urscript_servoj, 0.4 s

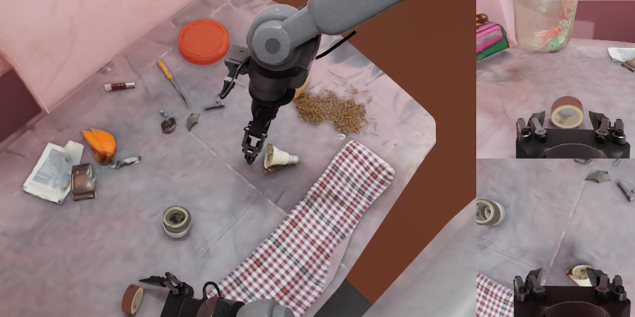R joints 33 47 -100 97 130 -41 25, 425 -170 102, -1 14 -99, 43 -89 -13, 72. L joints 75 -72 11 -96 -31 -5 -69, 373 190 31, 75 44 -49, 50 -86 0, 71. Camera 116 171 968, 33 -31 -89, -69 -73 0
servoj([0.5812, 0.8169, -1.7513, 1.6884, 2.2757, -0.7218, 0.4325]) # right
rq_move(50) # right
servoj([1.3084, -1.2583, 0.1947, -1.6715, -0.5374, -0.0870, -1.1982]) # left
rq_move(51) # left

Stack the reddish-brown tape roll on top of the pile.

servoj([0.6968, 0.9493, -1.9989, 1.6566, 2.0984, -0.7181, 0.1818]) # right
rq_move(49) # right
rq_move(49) # left
